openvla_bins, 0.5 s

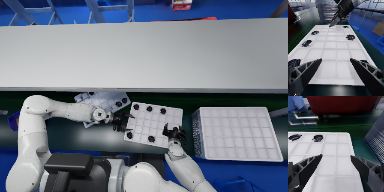R 209 219 906, 16 -45 88, 99 13 -11, 80. L -90 203 931, 84 33 43, -18 92 -35, 80. Camera 973, -6 -36 -93

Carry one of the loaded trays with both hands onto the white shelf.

127 132 135 128 129 128 101 129 130 134 131 126 128 101
